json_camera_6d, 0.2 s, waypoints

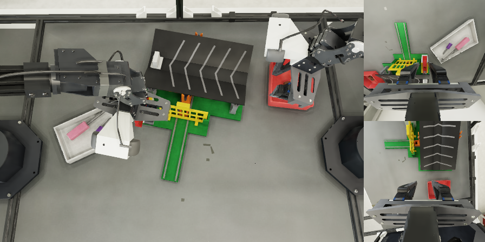R 205 -83 650, -33 22 92, 20 -94 29, 49. L -98 -10 691, 1 30 96, -98 -19 7, 35. Camera 780, 0 -30 -95
{"right": {"position": [0.205, -0.083, 0.650], "rotation": [-0.922, -0.281, -0.267, 0.201, -0.935, 0.292], "gripper": 0.049}, "left": {"position": [-0.098, -0.010, 0.691], "rotation": [-0.202, 0.936, -0.287, -0.979, -0.189, 0.073], "gripper": 0.035}}

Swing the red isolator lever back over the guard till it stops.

{"right": {"position": [0.206, -0.083, 0.650], "rotation": [-0.922, -0.280, -0.266, 0.200, -0.935, 0.292], "gripper": 0.050}, "left": {"position": [-0.102, -0.008, 0.697], "rotation": [-0.202, 0.933, -0.297, -0.979, -0.194, 0.059], "gripper": 0.005}}
